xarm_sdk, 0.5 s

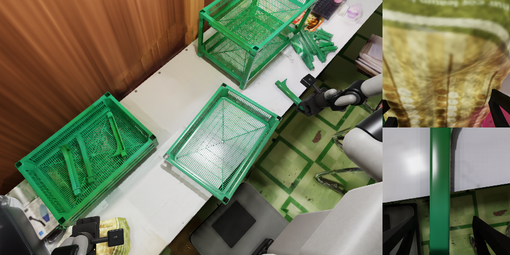R 248 -466 15, 41 -4 -91, -10 -100 0, 63. L 394 434 52, 0 0 -100, -83 55 0, 90. Camera 216 195 861, 29 -27 -92, -68 -73 0
right.set_servo_cartesian([248.5, -465.8, 15.4, 179.7, -24.7, -5.4])
right.set_gripper_position(599)
left.set_servo_cartesian([394.2, 433.6, 52.4, -179.8, 0.2, -123.5])
left.set_gripper_position(849)

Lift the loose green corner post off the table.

right.set_servo_cartesian([249.3, -464.3, 15.5, 179.9, -24.7, -5.5])
right.set_gripper_position(586)
left.set_servo_cartesian([392.3, 434.6, 49.7, -180.1, 0.1, -122.9])
left.set_gripper_position(836)
